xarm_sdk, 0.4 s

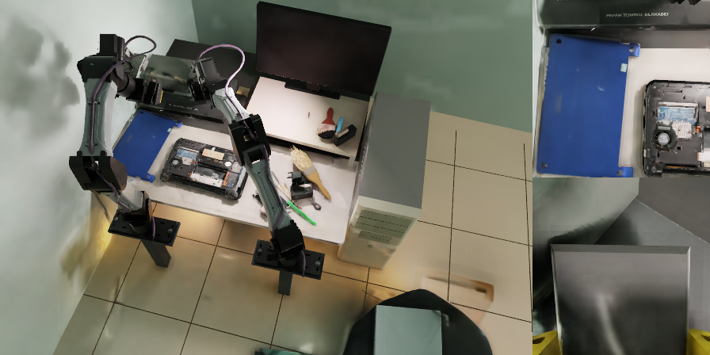R 533 191 72, 57 46 -68, 62 -78 -1, 54. L 275 276 306, 47 -1 -88, 1 -100 1, 94. Camera -473 -274 1284, 49 12 -86, 23 -97 0
right.set_servo_cartesian([533.4, 190.8, 72.0, -179.5, -47.5, 38.3])
right.set_gripper_position(485)
left.set_servo_cartesian([275.0, 275.9, 305.8, 179.3, -28.0, 0.7])
left.set_gripper_position(850)

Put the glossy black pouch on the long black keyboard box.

right.set_servo_cartesian([534.4, 190.8, 65.5, -180.3, -47.3, 38.3])
right.set_gripper_position(117)
left.set_servo_cartesian([275.0, 275.9, 305.9, 179.3, -28.1, 0.8])
